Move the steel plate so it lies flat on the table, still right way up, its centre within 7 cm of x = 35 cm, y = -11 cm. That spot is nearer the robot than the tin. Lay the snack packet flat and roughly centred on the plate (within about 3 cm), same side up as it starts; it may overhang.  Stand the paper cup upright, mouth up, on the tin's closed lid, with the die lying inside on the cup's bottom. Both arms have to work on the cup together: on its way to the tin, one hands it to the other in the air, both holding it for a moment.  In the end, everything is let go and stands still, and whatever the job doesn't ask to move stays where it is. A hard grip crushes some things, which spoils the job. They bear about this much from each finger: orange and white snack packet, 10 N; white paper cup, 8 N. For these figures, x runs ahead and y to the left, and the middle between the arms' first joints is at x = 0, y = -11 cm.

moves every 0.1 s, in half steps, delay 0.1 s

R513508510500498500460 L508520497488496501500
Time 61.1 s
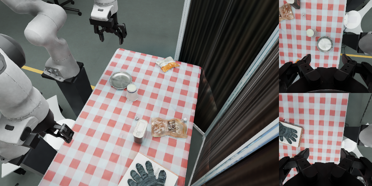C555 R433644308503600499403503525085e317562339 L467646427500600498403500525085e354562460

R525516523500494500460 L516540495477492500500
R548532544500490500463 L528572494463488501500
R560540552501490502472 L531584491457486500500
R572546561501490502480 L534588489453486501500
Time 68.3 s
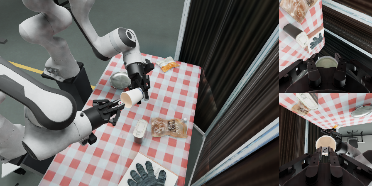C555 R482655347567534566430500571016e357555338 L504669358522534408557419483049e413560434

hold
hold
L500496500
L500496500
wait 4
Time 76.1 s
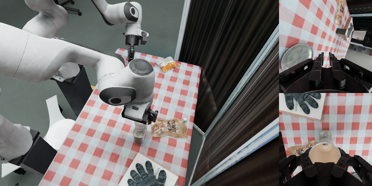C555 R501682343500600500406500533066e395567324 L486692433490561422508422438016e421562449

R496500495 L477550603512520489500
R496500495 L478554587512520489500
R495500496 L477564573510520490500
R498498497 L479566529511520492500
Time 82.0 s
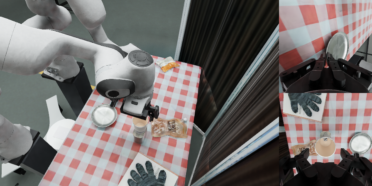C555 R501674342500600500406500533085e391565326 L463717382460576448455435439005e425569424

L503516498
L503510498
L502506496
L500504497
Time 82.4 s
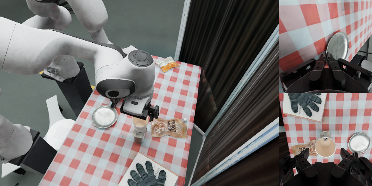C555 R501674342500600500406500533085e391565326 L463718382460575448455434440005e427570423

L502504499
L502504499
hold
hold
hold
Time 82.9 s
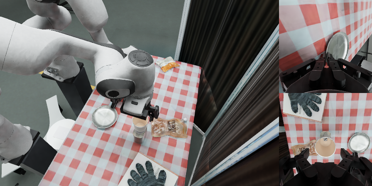C555 R501674342500600500406500533085e391565326 L463719381461575447455434440005e427570423

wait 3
L499498498500500500514
L496496495500500500511
L504484505502510496511
L510470517501520492500
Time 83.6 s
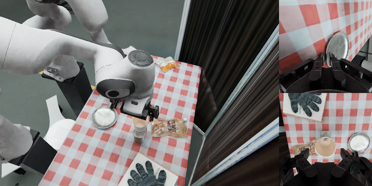C555 R501674342500600500406500533085e391565326 L463719381460576449452435441017e426569424

L530450540503530488500
L540442555502538486500
L560452570504540485534
L575464579504540485534
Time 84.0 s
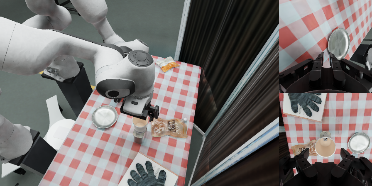C555 R501674342500600500406500533085e391565326 L473709391459582460431443455019e424567428

L581474584505540486531
L580474582503540488522
L580476580505540486513
L580478582504540485500
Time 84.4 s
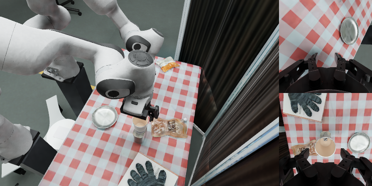C555 R501674342500600500406500533085e391565326 L491705408460588475414454477050e428568430

L581482584504540485500
L581484584505538486500
L580488585506538485500
L581490584505540484500
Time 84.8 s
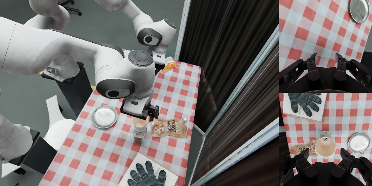C555 R501674342500600500406500533085e391565326 L509702425466593488406466504050e434572432

L582494586504540485500
L584496587504538485500
L584500584505538484500
L583500583505538484500
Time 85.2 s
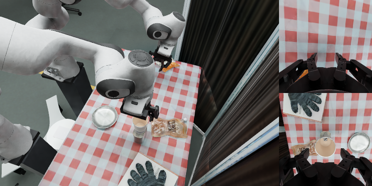C555 R501674342500600500406500533085e391565326 L527702442477597499408479532050e441577434

L583502583504538485500
L584504584504538485500
L584504584505538484500
L583504583505540484500
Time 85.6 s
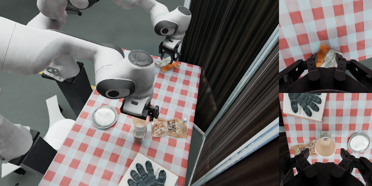C555 R501674342500600500406500533085e391565326 L545704459490599506419489557050e448584439

L580512575504540485500
L572520571502538483500
L555532549504538482500
L539538531504538482500
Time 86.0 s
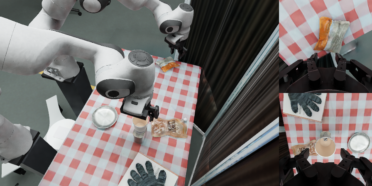C555 R501674342500600500406500533085e391565326 L561708473506599509438497579050e454590445

L521532514503532488500
L512524513502524489500
L504504509501512494500
L498496504
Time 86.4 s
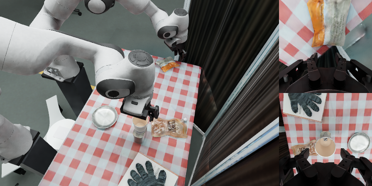C555 R501674342500600500406500533085e391565326 L564715475516598508453500589050e456594448

L496492501
L497492502
L495492504
L495492504
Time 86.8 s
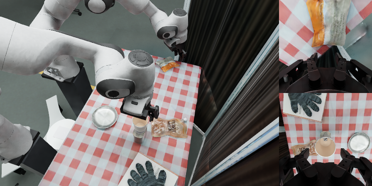C555 R501674342500600500406500533085e391565326 L564715475516598508454501589050e456593449

L497494502
hold
hold
hold
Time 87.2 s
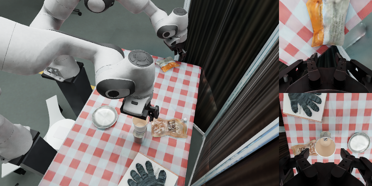C555 R501674342500600500406500533085e391565326 L564714475515599508454500589050e456593449

hold
hold
R503496523502502499465 L498514504500498500500
R504494545503504500465 L495526506500494500500
R503492570502504499468 L498534504
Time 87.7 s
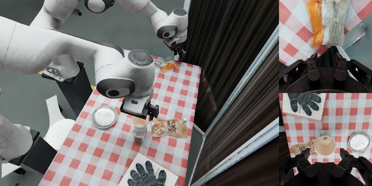C555 R501673346500600501406500534073e392565327 L563716476514599508452500588050e457594448

R505492576500506500477 L503530500
R506494578500506500485 L503518498
R508498577500506500494 L503510498
R508504577500506500500 L498506497
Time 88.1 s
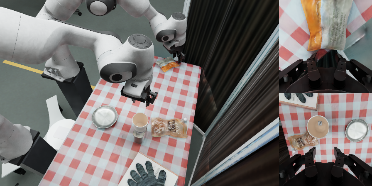C555 R502672363501600502407500538050e394566331 L563720476515599509451499587050e458596448

R506508578500506500500 L495504494
R506512578 L486504491498498501500
R507516575500504500500 L479500489498496501500
R507522572502506499500 L469498486497492502500
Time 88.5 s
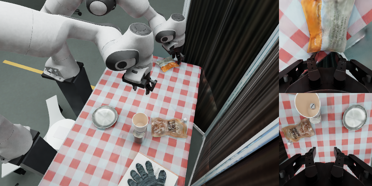C555 R502674380501600503409500541050e398569334 L560721474514599509450499587050e457595448

R507528572502506499500 L463498488496488505500
R506532571502506499500 L452500483495482506500
R506536571500506500500 L445500477493480508500
R509540568499506498500 L439500469492478509500
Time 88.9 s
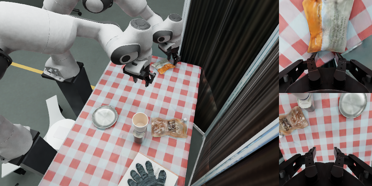C555 R502680395501600504410499544050e404574339 L551721471508599507440499580050e454590446

R510544566499506498500 L437498467492478509500
R507548562502506499500 L441498465492478509500
R506552558502506499500 L441500462492476509500
R510558550500506497500 L445502461490478507500
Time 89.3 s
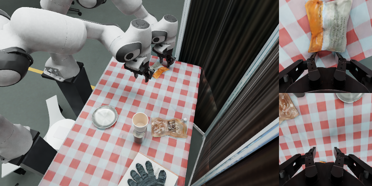C555 R503690409502600506412499548050e410581345 L538721464500600502427499568050e450585444

R510564550499506498500 L451500462490480507500
R511570542499506498500 L458500464491482504500
R514570535500506497500 L466500468492486503500
R513566523 L477500477494490502500
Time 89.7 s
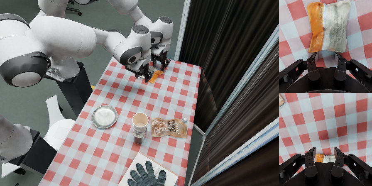C555 R504704418503600506414500552050e415590350 L529722457496600496418499558050e447581443

R510560517502504499500 L484500482496492501500
R508542511502506499500 L492500489
R508528507 L494500492
R504510502
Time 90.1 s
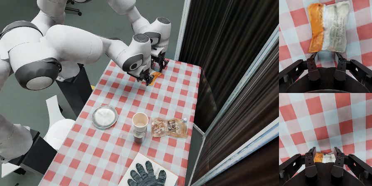C555 R505714420504600507416499554050e419596353 L527722455495600494417499555050e445580443

R504502502
hold
hold
hold
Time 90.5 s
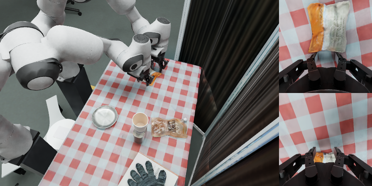C555 R505714421504600507416499554050e419596353 L527722454496600494416500555050e445580443

hold
hold
hold
hold
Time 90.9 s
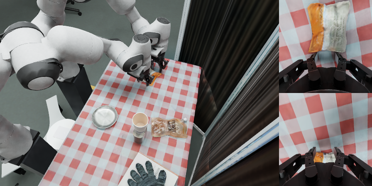C555 R505714421504600507416500554050e419597354 L527722454496600494416500555050e445580443

hold
R498514501
R497526502500502500500
R498532504
R501526504
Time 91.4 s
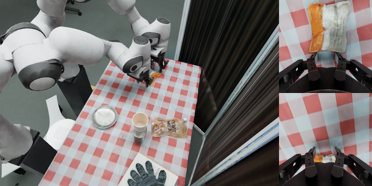C555 R505719421504600507416500555050e420598354 L527722454496600494416500555050e445580443

R503514500
R503510500
R501508502
R504506505
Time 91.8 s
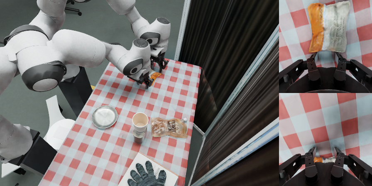C555 R505721421504600507416500555050e421600355 L527722454496600494416500555050e445580443

R504502505
R504500505 L498500501
R505500506 L497500500
R507500510 L498500497
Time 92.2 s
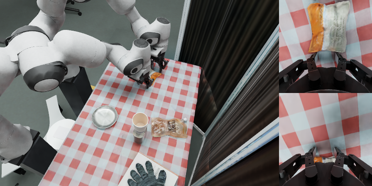C555 R506721422504600507416500555050e421602355 L526722454496600494416500555050e445579443

R507500510 L498500494
R503500508 L495500494
R502498506 L495498494
R502496503 L496496495
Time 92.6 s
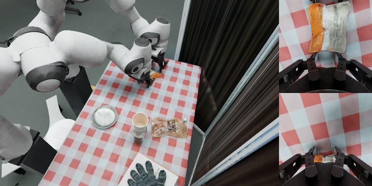C555 R506721423504600506416500555050e421602356 L526721454497600494417501555050e445579443

R502480503 L496482495
R502464503 L495468496
R501448504 L492454496
R499446506 L492450496
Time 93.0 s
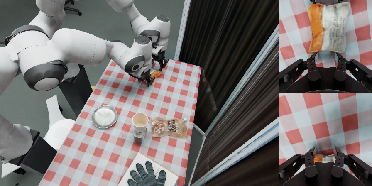C555 R507716423504600506416500555050e420600356 L527715454497600493417501555050e442576443

R498460504 L492464496
R498472504 L492476496
R499488506 L492492496
R499494506 L493498498
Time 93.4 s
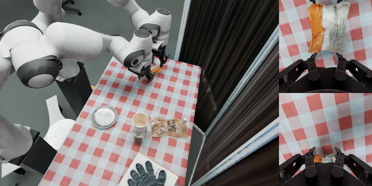C555 R507710423504600506416500555050e418596355 L527709454497600493417501555050e439573443

R501498504 L495500496
R501498504 L495500496
R502496506 L496500495
R502496506 L496500498
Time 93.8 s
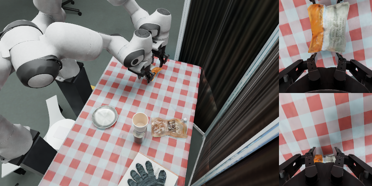C555 R506710423504600506416500555050e418596355 L526709454496600494416500555050e438573443

R502496506 L496500498
R502496506 L498500497
R502498506 L498500497
R502498506 L498502497
R502498506 L496502495
R502498506 L496502495
R502498506 L496502495
R494498495 L489502486
R485498484 L479500476
R467496463 L461498455
R455494451 L449498443
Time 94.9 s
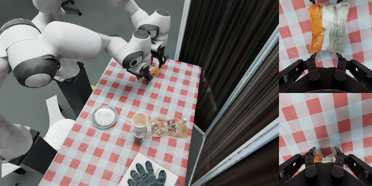C555 R503710419503600506416500555050e416592352 L523709450496600494416500555050e436571442

R441494439 L438500432
R439492436 L436500428
R438492434 L434498427
R440494435 L434496427
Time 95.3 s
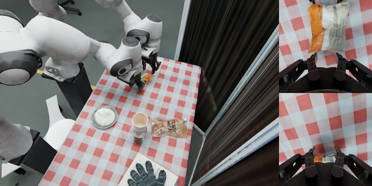C555 R490709405503600506416500555050e409581346 L510709435496600494416500555050e428567440

R439494436 L436498428
R439494436 L436498428
R440494435 L434498427
R440494435 L436496426
